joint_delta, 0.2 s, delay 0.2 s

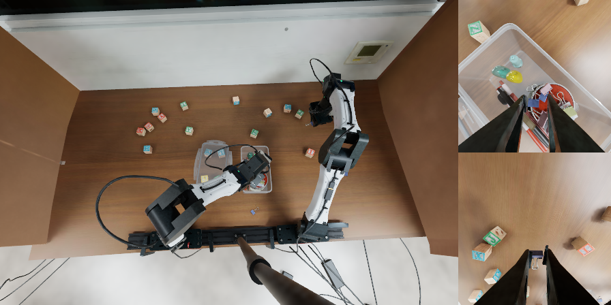R joints -15 141 132 -79 0 66, 467 -368 90, 2 -1 -100, -99 -17 -2, 18. L joints -54 104 57 -11 -5 -6, 255 -87 67, 37 -38 -85, -72 -69 0, 28. Camera 15 41 918, 36 -2 -93, -5 -100 0

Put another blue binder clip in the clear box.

R552325284558502439486 L500471502482502499499
